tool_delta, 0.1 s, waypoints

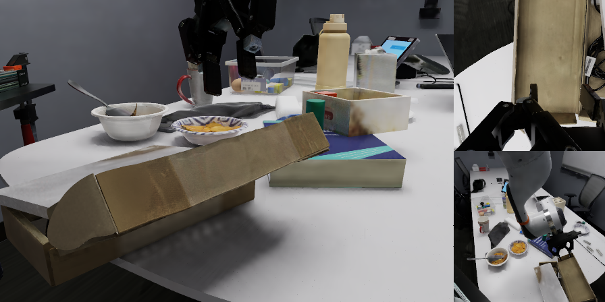R 2 47 417, 7 86 -50, -67 41 61, 51. Camera 210, 0 30 96, 100 0 0

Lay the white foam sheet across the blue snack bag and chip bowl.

R531535482508497503499
